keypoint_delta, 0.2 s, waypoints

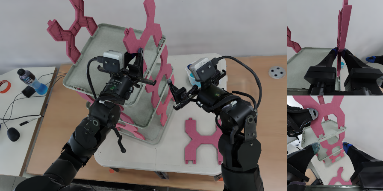R -41 584 378, -62 17 77, 79 14 60, 65. L -137 520 429, 41 1 91, 91 0 -41, 8. Camera 993, -20 86 48, 97 23 0

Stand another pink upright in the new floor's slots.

R500499500497500497504501502 L502497499498502501512502495
